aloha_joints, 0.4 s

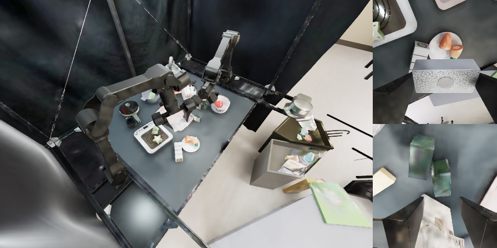R joints 8 108 78 -63 22 -81, 1 -131 60, 37 2 -93, -5 100 0, 42. L joints -3 99 93 -79 15 -70, -84 148 167, -27 -4 -96, -44 -89 16, 66. Camera -358 434 676, 38 -48 -79, -78 -63 1
[-0.045, 1.734, 1.616, -1.380, 0.264, -1.222, 0.76, 0.134, 1.892, 1.366, -1.101, 0.381, -1.415, 0.48]

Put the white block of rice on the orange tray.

[0.336, 2.056, 1.873, -1.369, 0.264, -1.552, 0.69, 0.134, 1.892, 1.366, -1.101, 0.381, -1.415, 0.49]
